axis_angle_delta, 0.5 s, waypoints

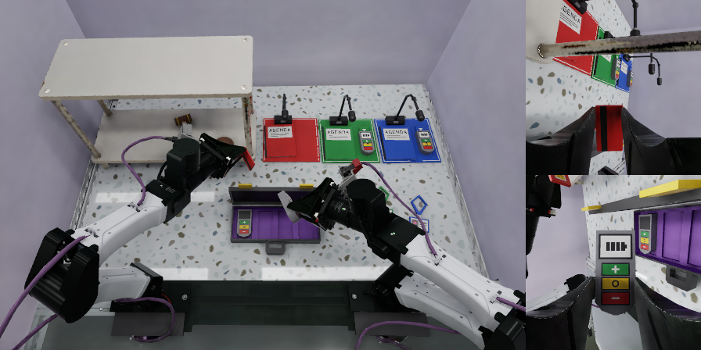R 180 -71 173, 55 72 -42, -6 -47 -88, 40. L 329 75 198, 81 -48 -34, 14 -40 90, 29. Camera -176 -5 964, 49 2 -87, 0 -100 -2

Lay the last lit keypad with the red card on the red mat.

right position: 0.2 -2.4 5.6; rotation: 0.98 0.03 0.21 21.5; gripper: 0.0
left position: -1.3 -5.9 4.7; rotation: -0.93 -0.36 0.09 19.9; gripper: 0.0
